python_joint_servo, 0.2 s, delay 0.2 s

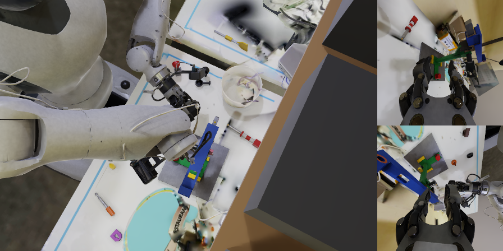R joints 59 -86 -61 -100 -129 18 -45, 377 -72 281, -5 11 -99, -88 46 10, 34. L joints 57 -45 -3 -116 -21 20 52, 366 67 147, 89 -34 -30, 3 -62 78, 39. Camera 508 -254 1199, -13 26 -96, 90 44 0
right.servo_j([1.036, -1.507, -1.070, -1.741, -2.251, 0.322, -0.783])
right.gripper.move(0.034)
left.servo_j([1.001, -0.787, -0.055, -2.019, -0.362, 0.348, 0.912])
left.gripper.move(0.039)

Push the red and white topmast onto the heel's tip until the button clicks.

right.servo_j([1.034, -1.384, -1.109, -1.850, -2.135, 0.210, -0.625])
left.servo_j([0.863, -0.790, -0.098, -1.923, -0.358, 0.562, 0.645])
left.gripper.move(0.038)
